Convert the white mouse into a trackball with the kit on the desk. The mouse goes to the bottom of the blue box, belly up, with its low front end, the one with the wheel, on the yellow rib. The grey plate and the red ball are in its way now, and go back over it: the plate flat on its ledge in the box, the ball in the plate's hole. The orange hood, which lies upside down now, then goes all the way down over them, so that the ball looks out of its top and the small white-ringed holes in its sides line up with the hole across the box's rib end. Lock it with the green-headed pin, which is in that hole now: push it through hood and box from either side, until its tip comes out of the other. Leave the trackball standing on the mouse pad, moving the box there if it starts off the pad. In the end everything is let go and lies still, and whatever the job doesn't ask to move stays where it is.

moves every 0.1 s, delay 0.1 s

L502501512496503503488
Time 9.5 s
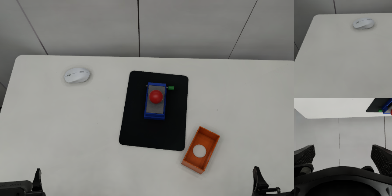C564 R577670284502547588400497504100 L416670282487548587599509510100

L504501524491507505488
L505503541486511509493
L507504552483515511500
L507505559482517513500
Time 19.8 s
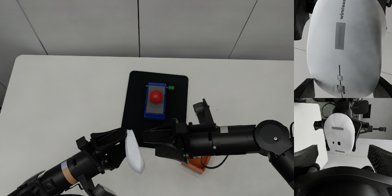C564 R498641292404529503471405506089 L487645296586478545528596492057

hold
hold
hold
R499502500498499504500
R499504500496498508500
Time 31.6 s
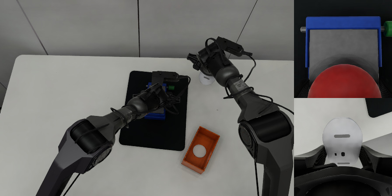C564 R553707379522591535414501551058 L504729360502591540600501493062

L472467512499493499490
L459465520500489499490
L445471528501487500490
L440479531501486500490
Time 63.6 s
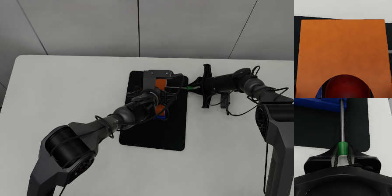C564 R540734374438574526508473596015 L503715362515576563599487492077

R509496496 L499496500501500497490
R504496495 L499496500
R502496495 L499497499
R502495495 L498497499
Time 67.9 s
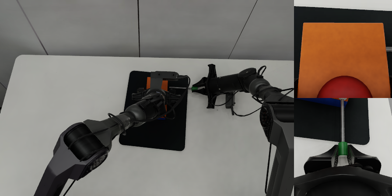C564 R542733373438574525507473596015 L505723364505581559600498495077

L499502499500500501486
L499502499500500501486
L499502499499500501486
L499502499
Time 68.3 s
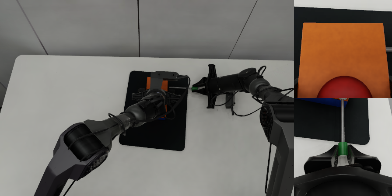C564 R542733373438574525507473596015 L505723364505581559600498494077

L499502499
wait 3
R498498500500500498490
R497497500500501497490
R495497500
R495498501
R493500501
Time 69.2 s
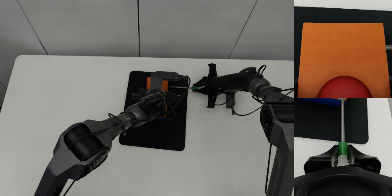C564 R542732373439575526508474596015 L505723364505581559600498494077

R493501501
R493501501
R493501502
R493502502
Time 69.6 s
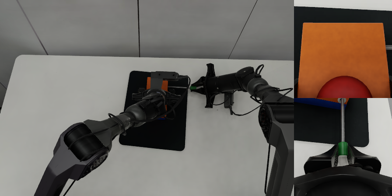C564 R540732373439575525508474596015 L505723364505581558600498494077

R492502503
R491503502
R489503502
R490503501
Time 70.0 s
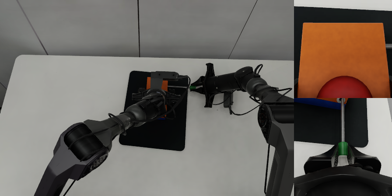C564 R540732374440576526508473596015 L505723364505581558600498495077

R490503501
R491503500
R491503500
R491503500
R491503500
R491503499
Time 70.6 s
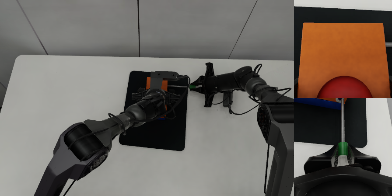C564 R540732375441576527508472596015 L505723364505581558600498495077

R491502498
R492501497
R492501497
R493500497
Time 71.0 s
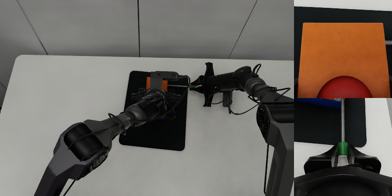C564 R540733375441576527509472596015 L504723364505581558600498495077

R492500497
R493500496
R493500497
R493500496
R493500496
R493500497
R493500497
R497500495
R502500495
R505500494
R509500493
R510501493
R511500493
R511500494
R511499495
R511499496
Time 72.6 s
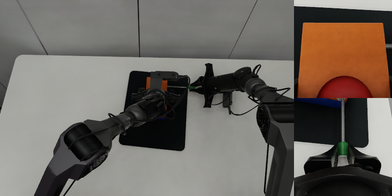C564 R540733374441576526508473596015 L504723364505581558600498495077

R511499497
R511499497
R511499497
R509499498
R508499500
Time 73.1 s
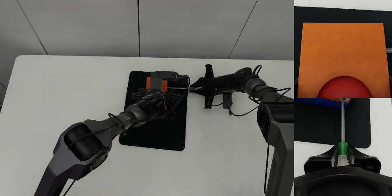C564 R540733372439576524506474596015 L504723364505581558600498495077

R507498502
R506497504
R504497504
R502499503
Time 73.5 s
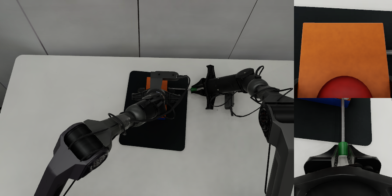C564 R542733372439575525507474596015 L504723364505581558600498495077

R501500502
hold
hold
hold
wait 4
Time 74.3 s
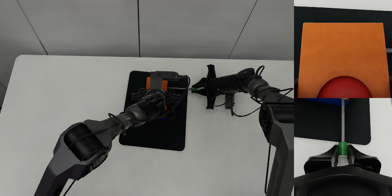C564 R542733373440576525507473596015 L504723364505581558600498495077

hold
R498498500500499500490
R497496499
R495496499
R494497498
R492499498
R492500499
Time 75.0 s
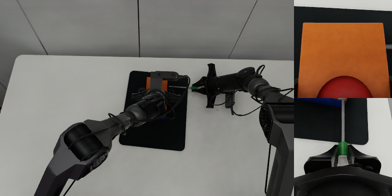C564 R542732373440575526508473596015 L504723364505581558600498495077

R491500499
R490501499
R491502499
R491503499
